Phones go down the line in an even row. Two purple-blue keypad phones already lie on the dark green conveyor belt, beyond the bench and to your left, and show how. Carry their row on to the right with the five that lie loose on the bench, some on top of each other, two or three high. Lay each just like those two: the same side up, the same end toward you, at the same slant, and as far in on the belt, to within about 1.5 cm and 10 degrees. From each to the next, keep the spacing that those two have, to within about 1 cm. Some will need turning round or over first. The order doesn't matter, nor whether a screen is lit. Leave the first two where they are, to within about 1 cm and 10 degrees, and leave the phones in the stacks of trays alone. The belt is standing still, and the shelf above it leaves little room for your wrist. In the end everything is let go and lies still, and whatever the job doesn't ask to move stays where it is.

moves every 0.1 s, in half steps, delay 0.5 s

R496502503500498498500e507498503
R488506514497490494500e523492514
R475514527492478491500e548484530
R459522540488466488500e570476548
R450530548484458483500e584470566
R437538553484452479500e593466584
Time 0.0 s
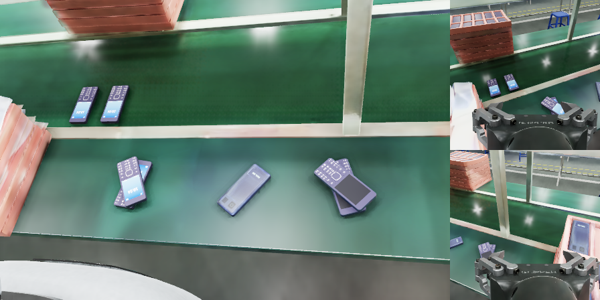C554 R576634319485557581598497521102e549599180 L344634351541558571586502449102e328603211

R426546553481446477500e595464602
R418554550479440475500e596462622
R416560549477436476500e590464642
R412564541477434474500e578468654
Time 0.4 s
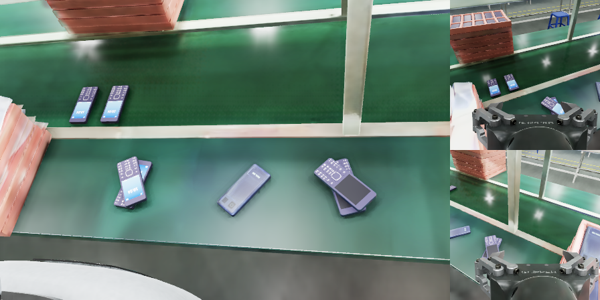C554 R569638326474565572591490541102e560596189 L344634351541558571586502449102e328603211

R413566535477434474500e563474661
R415564526479434473500e545478664
R421562523481436475500e528486662
R426554518483442477500e513490654
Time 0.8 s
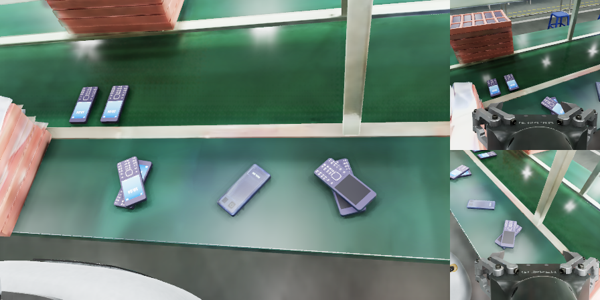C554 R554648336462579548564484575102e577589211 L344634351541558571586502449102e328603211

R436550514484448479500e500494640
R445540512488454480500e491500624
R455534511491462483500e486502600
R465524507492472489500e485502574
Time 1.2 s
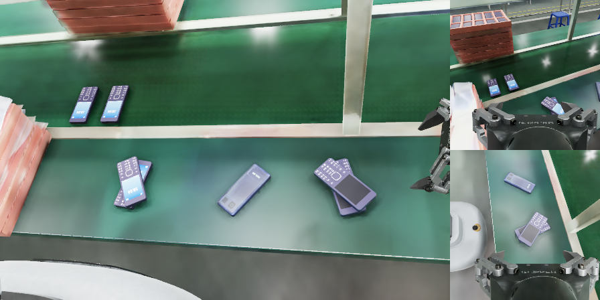C554 R538661342463591518520489597102e587585242 L344634351541558571586502449102e328603211

R480516504495484493500e490502545
R494510499497494496500e495502517
R500504498
hold
